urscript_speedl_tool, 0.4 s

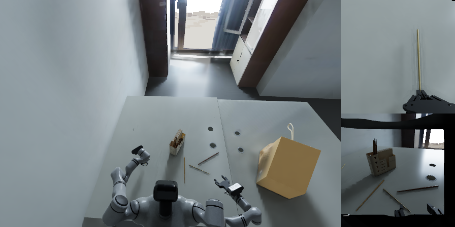R 378 1193 297, -33 55 76, 92 2 39, 62. L -243 1314 472, -12 98 17, 81 0 59, 3. Camera 1349, 0 78 63, 100 0 0

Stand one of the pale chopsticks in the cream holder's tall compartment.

speedl(in_tool([0.000, 0.000, 0.000, 0.00, 0.00, 0.00]), a=5) # right
rq_move(0) # right
speedl(in_tool([-0.003, 0.056, -0.027, -0.12, -0.05, -0.17]), a=5) # left
rq_move(255) # left
